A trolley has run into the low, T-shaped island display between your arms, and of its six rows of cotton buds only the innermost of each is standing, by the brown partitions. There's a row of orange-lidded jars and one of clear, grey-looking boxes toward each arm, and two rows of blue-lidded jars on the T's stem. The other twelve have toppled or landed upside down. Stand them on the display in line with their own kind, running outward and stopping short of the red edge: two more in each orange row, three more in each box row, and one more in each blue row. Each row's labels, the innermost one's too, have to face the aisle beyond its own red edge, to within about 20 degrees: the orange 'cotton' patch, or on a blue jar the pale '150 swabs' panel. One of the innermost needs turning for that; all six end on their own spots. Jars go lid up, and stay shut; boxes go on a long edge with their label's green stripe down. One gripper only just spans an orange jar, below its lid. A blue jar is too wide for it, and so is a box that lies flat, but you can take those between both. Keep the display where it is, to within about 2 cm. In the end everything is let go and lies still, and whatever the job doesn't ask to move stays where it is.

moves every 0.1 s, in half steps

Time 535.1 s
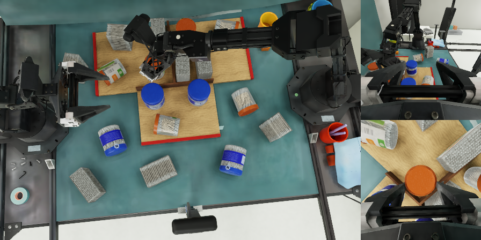C577 R476708350478595523567498574064 L453661312599507509510498400066

R492496503504572500490
R490496501504572498490
R492496501504572498490
R494498503504566498490
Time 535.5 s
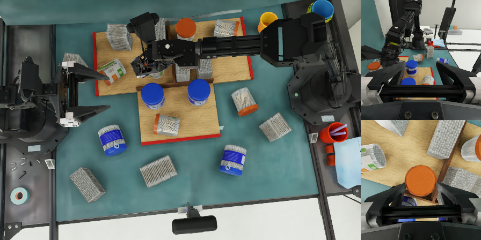C577 R476708351491595531594498535064 L453661312599507509510498400066

R494496501502556498490
R494496501502542498490
R494498501502530498490
R496498500504516500490
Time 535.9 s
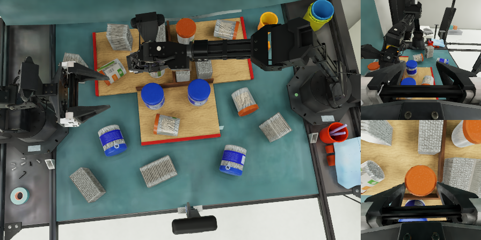C577 R477708351500595532599497510064 L453661312599507509510498400066

R498500502504506500490
hold
hold
hold
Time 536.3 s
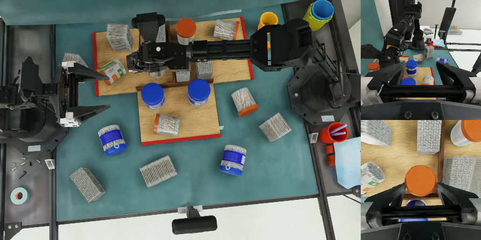C577 R477708351500595532600497508064 L453661312599507509510498400066

hold
hold
hold
hold
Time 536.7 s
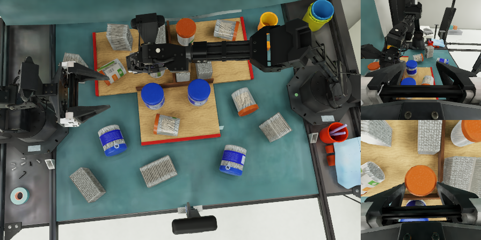C577 R476708351500594533600497508064 L453661312599507509510498400066

hold
R500500500500500500514
hold
hold
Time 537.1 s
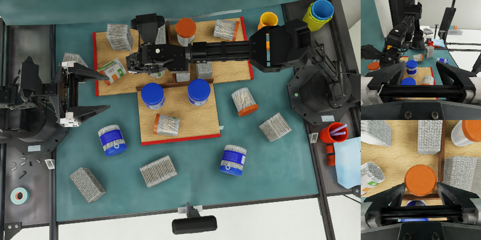C577 R476709351501594533600496508066 L453661312599507509510498400066

R500496500
R500494500
hold
R504480480 L504470500501500494500
R506466460 L508438501501500486500
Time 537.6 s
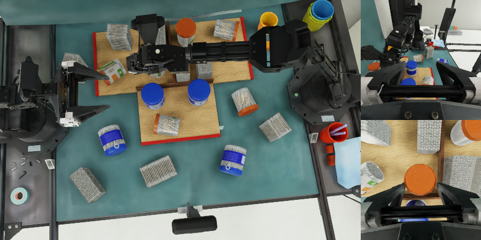C577 R477709349502594533600496508066 L454659312599505509510498400066

R514428457498490502500 L517478496497502506500
R517388466498480504500 L523534490495504528500
R569382475493460491500 L517600494493502554500
R617404475488444479500 L508634499491498567500
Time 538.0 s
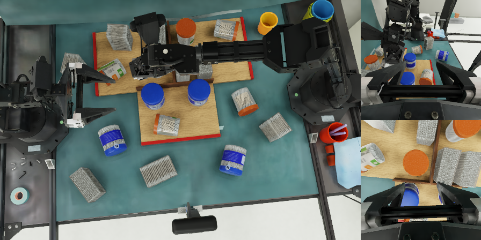C577 R483695342501595530596491526066 L456668311596526508509497400066

R647428472487434473500 L489642513495488574500
R602460482492458483500 L486592515501488550500
R602470480489460485500 L475594526509486553500
R626472470488446481500 L459604548516476562500
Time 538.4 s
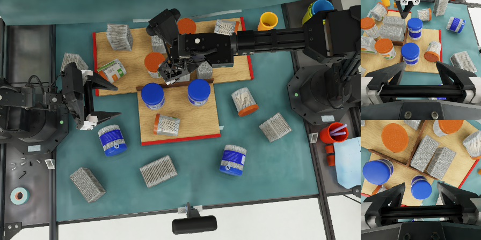C577 R502687338504597524581483556066 L452689314579559516520500402066

R648462464484436482500 L441618567519464570500
R657466461483432484500 L427594587530456567500
R659470461483432488500 L418574600538450564500
R659476461482430494500 L430538600544452547500
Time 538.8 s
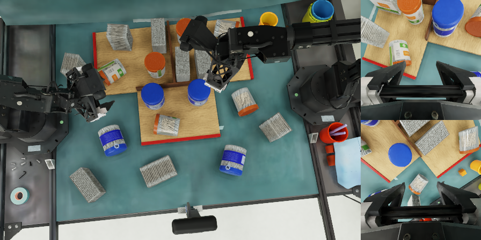C577 R527679331502599516548485586066 L438706329541579545542527414066

R655480459482428498500 L443514591545460535500
R640488464486432503500 L475510568532478519500
R624492468487438507500 L503518551515492508500
R589500477489450505500 L509512531506498503500
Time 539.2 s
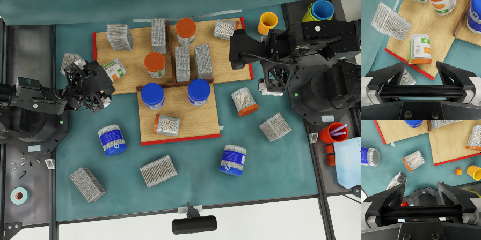C577 R550674325492599508509493599066 L433709339525575561548545425066

R562506484492462503500 L504504517
R531512491494480497500 L503496506
R515516495496492496500 L504492504
R506518497499498494500 L502492504
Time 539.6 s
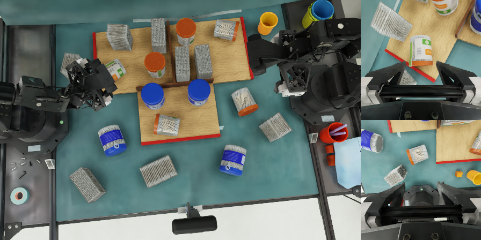C577 R556673323488599504496495600066 L434710340524575561548546425066

R504518498499498492500 L500494504
R502516498499500494500 L500494502
R502516498499500494500 L500496502
R500512498 L502496502
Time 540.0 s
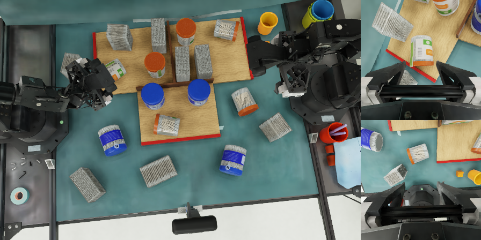C577 R556674323490599504496496600066 L434709341524575562548546425066

R500508500
R500504500
hold
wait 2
L510522519504498500500
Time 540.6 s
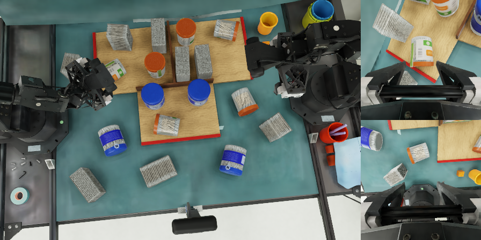C577 R556675323491600503496496600066 L434709341525574562549546426066

L521544536508498503500
L522558546507500507500
L518560546505502507500
L507552533501502506500
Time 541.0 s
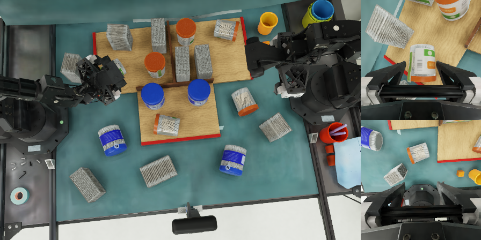C577 R556675323491600503496496600066 L438718348523572565549549428066

L496544522499502506500
L497524512
L499510506
L498504502
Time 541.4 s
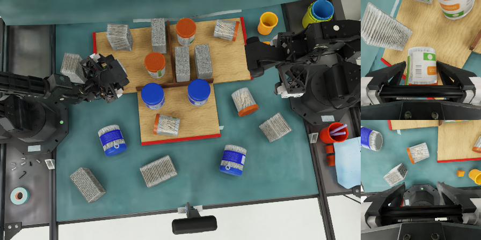C577 R556675323491600503496496600066 L439721351524572565548549428066

L496504500
L496504500500500500472
L494506499500500502472
L494506499500500502479
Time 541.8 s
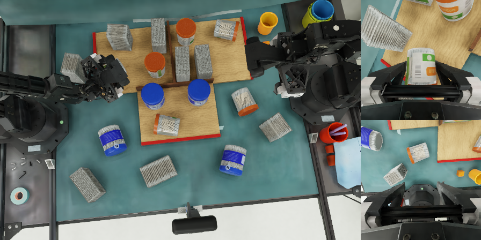C577 R556675323491600503496496600066 L439721351524572565548549428059

L492506499500498502479
L492506499500500502479
L492506499
L492504499
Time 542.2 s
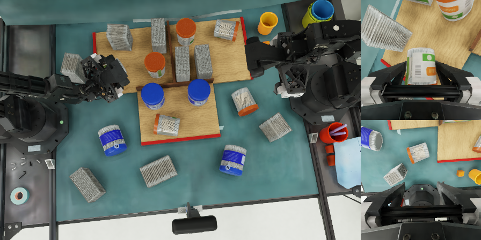C577 R556675323491600503496496600066 L439721351524572565548550428059

L492504499
L494504499
L496502500
L496502500
L496502500
L496502500
hold
L496502500
hold
L496502500
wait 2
L498484500
L498466502500498498490
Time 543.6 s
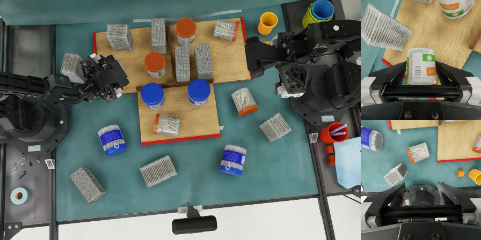C577 R556675323491600503496496600066 L438720351523573565547550427059

L506448501506508503490
L514438501513520509490
L526436499520538522490
L536434498525548531490
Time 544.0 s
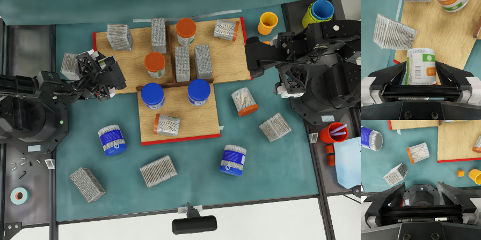C577 R556675323491600503496496600066 L437713351521571567527562426059

L543438496529554533490
L546440499529556533490
L546442499529556533490
L546444499529556533490
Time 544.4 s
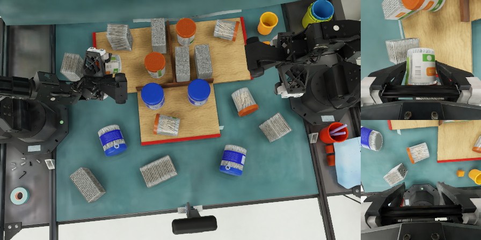C577 R556675323491600503496496600066 L441707351526567570483574435059

L547444497529558533490
L545446496529558533490
L545448496529558533490
L544450498529558533490
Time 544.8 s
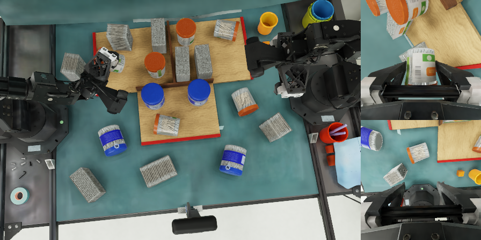C577 R556675323491600503496496600066 L446702350532564570442572461059

L544450498529556533490
L544454498529558533490
L542454498529558531490
L542456500529556531490
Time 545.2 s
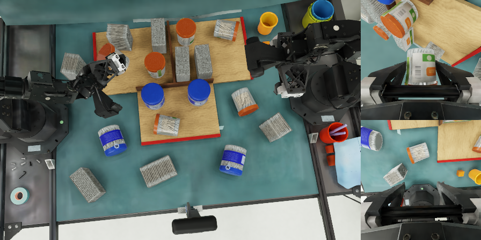C577 R556675323491600503496496600066 L450699349539563567416554498059

L540458502529556533490
L538458504529556533490
L538462504529556533490
L536466504527554533490
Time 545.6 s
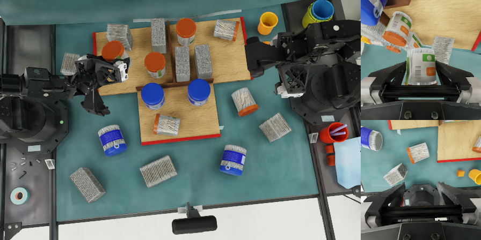C577 R556675323491600503496496600066 L453698348544564563411526536059

L534482503527554535490
L530498503527554537490
L522522502520540526490
L518546500511524513490
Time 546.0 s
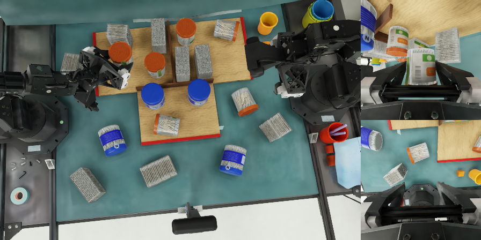C577 R556675323491600503496496600066 L455702348547566559421501561059

L512556499506514505490
L512556497504510500490
L512552499504506500490
L512548499504506500490
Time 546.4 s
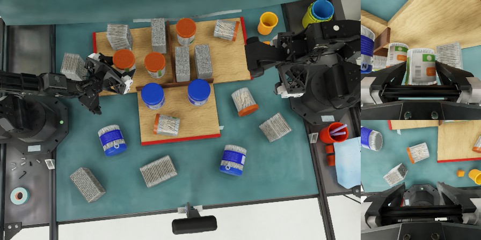C577 R556675323491600503496496600066 L455714347547567558423500563059

L512542499504506500490
L512534499502506500490
L514526499502506498490
L512520499
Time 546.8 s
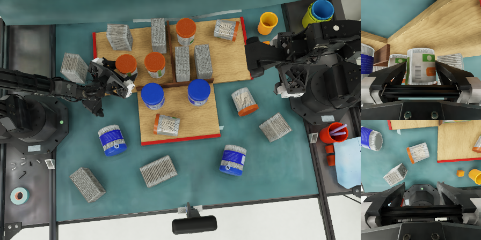C577 R556675323491600503496496600066 L455721347548567557423500564059

L510516499
L508516499
L512508499
L514504499500502500490
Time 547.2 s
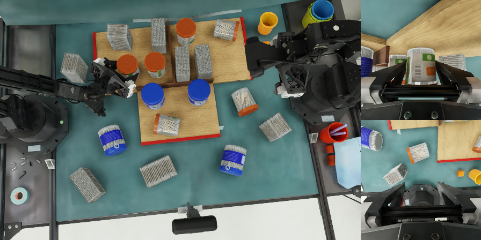C577 R556675323491600503496496600066 L457722348550564558424500565059

L514502497
L512502497
L511504495
L509504495
L508504497
L508504497
L508504497
L510504497
L510502497
L510502497
L510502497
L508504497
L508504497
L506504501
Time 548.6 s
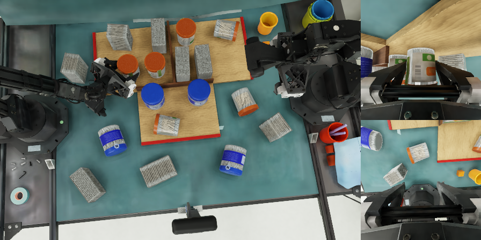C577 R556675323491600503496496600066 L457722348550564559424500565059

L502504502
L502502502498502500514
L502502500498502500508
L502504500498500500506
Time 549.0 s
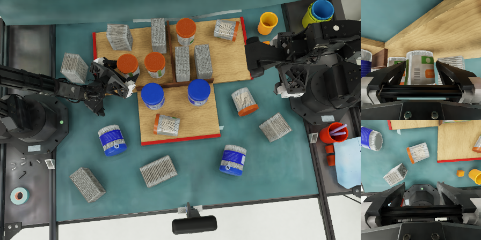C577 R556675323491600503496496600066 L456723348549565558424500565065

L508496501
L508496501
L512492501
L495478485
L481464466
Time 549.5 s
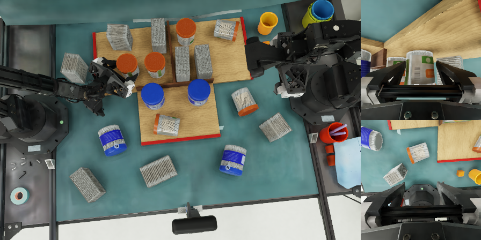C577 R556675323491600503496496600066 L454722348548565558424499564066

L474452455
L473452451
L485444468498500496500
L498436484499500494500
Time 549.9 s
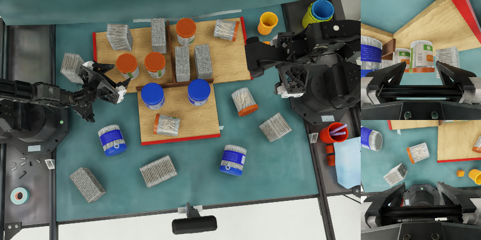C577 R556675323491600503496496600066 L450713341549565558424498565066

L501422494
L506408497
L496416498492468497500
L484432496484438502500
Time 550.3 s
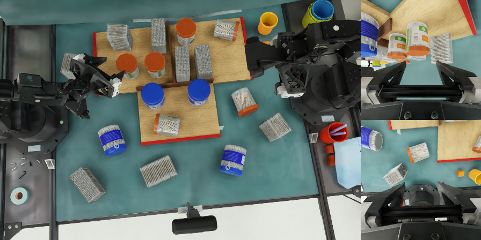C577 R556675323491600503496496600066 L448700342541566562417499556066

L469456491479420506500
L457472490475412506500
L449482491476410502500
L447486491476410500500
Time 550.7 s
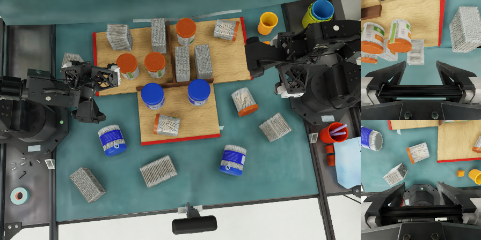C577 R556675323491600503496496600066 L439696343503576565400500505066

L444490493476408496500
L440494494477408494500
L440496494477408490500
L442498494479408486500
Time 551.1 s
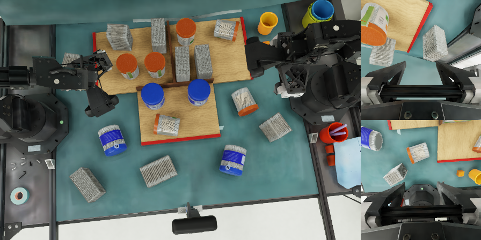C577 R556675323491600503496496600066 L426696343473584547414501449066

L442498494481408484500
L442500494484408482500
L444498495486408477500
L444498495490408475500
